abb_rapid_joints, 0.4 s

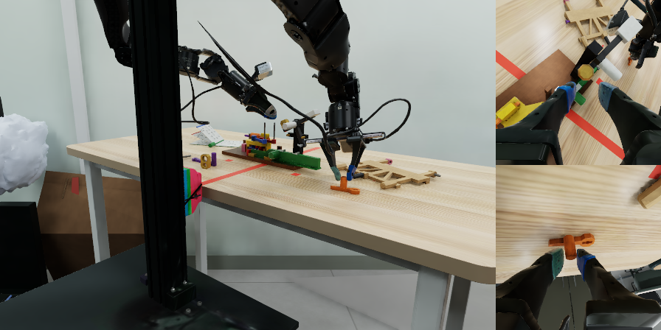R joints 47 21 -67 29 53 1 -80, 258 -265 27, -36 -25 -90, 22 -96 17, 14. L joints -34 -24 55 69 -56 -23 30, 342 -27 131, 30 -76 -58, -78 -54 31, 28. Camera -400 -547 230, 75 61 -25, 63 -77 0
T_ROB_R: MoveAbsJ [46.9,21.3,-66.8,29.1,52.7,0.9,-80.4], vmax, fine, tool0;
T_ROB_R: g_MoveTo 14.0;
T_ROB_L: MoveAbsJ [-34.4,-24.3,54.8,69.4,-56.4,-23.3,30.5], vmax, fine, tool0;
T_ROB_L: g_MoveTo 27.5;

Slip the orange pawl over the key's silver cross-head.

T_ROB_R: MoveAbsJ [38.8,35.9,-62.6,58.4,54.8,-12.5,-76.3], vmax, fine, tool0;
T_ROB_R: g_MoveTo 0.0;
T_ROB_L: MoveAbsJ [-32.9,-27.2,56.3,66.8,-43.8,-30.8,14.4], vmax, fine, tool0;
T_ROB_L: g_MoveTo 67.1;
